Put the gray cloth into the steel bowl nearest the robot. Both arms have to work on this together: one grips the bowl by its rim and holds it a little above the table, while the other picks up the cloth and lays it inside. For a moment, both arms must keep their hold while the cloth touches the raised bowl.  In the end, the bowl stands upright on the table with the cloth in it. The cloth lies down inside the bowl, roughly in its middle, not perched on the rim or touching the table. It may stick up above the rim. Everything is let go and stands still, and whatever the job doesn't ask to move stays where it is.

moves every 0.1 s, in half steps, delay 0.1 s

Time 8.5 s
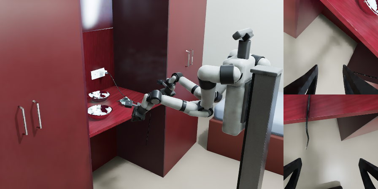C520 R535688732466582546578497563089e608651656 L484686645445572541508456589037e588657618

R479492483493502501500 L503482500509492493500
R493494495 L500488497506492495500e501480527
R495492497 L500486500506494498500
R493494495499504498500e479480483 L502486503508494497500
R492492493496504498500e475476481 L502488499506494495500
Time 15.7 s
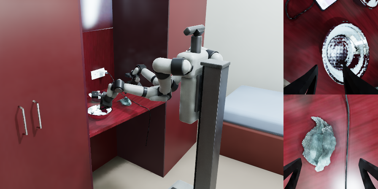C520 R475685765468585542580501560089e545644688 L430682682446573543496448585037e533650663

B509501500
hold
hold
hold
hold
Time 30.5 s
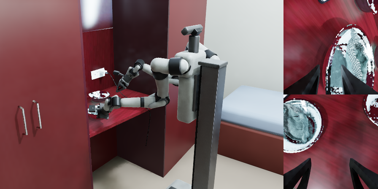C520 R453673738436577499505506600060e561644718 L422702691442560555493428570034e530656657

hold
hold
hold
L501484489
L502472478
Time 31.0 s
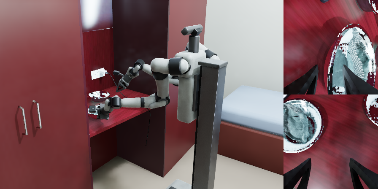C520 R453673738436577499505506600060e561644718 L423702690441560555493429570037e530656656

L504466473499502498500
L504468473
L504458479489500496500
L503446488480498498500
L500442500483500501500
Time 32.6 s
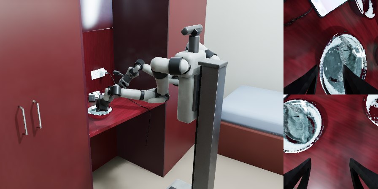C520 R453673738436577499505506600060e561644718 L424687684442567546492439579037e530652662

hold
hold
hold
hold
hold
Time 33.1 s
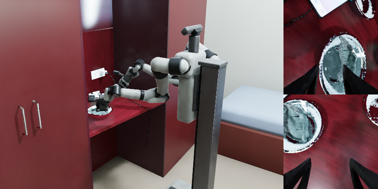C520 R453673738436577499505506600060e561644718 L423687684442567546492439579037e530652662

hold
hold
hold
hold
hold
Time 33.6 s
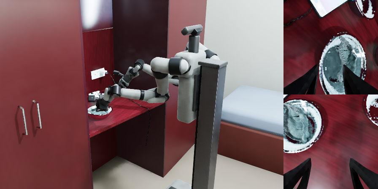C520 R453673738436577499505506600060e561644718 L423687684442567546492439579037e530652662

hold
hold
hold
hold
hold
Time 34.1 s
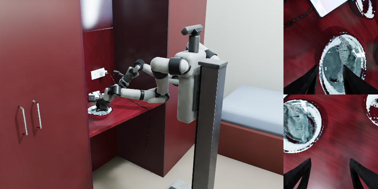C520 R453673738436577499505506600060e561644718 L423687684442567546492439579037e530652662

done
